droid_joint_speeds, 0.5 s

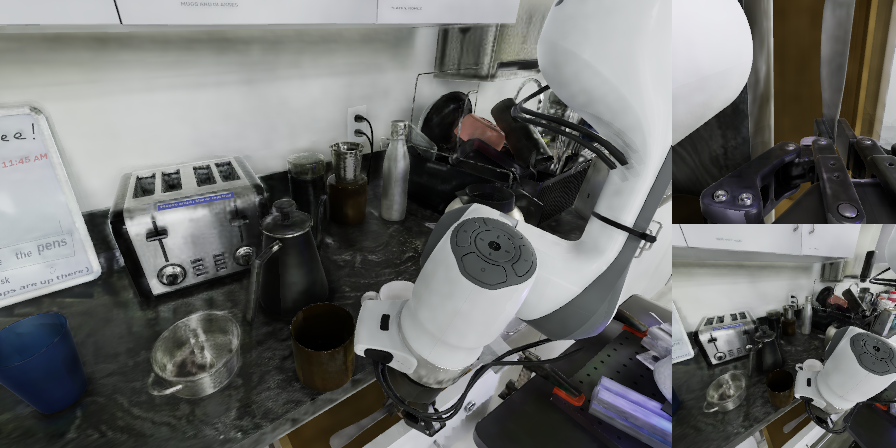R joints 30 23 26 -139 -65 157 23, 257 417 -52, 26 0 -97, -97 0 -26, 11. Camera 45 633 434, 75 -44 -49, -52 -85 -3

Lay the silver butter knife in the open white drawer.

[0.00, 0.00, 0.00, 0.00, -0.01, 0.00, 0.00, 0.71]
